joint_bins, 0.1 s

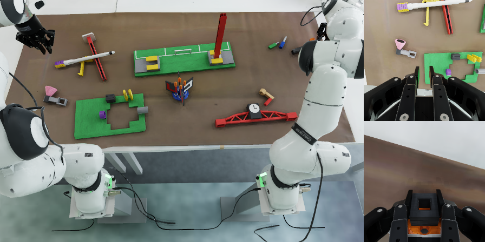R joints -7 45 -29 -77 32 111 33, 658 -697 36, 3 18 -98, -97 -25 -7, 37. L joints -2 -25 11 -123 4 99 7, 412 522 318, -1 0 -100, 7 -100 0, 21. Camera -249 16 1089, 42 0 -91, -2 -100 -1

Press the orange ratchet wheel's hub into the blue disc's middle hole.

131 118 129 120 127 125 116 0 128 128 128 128 128 128 128 62
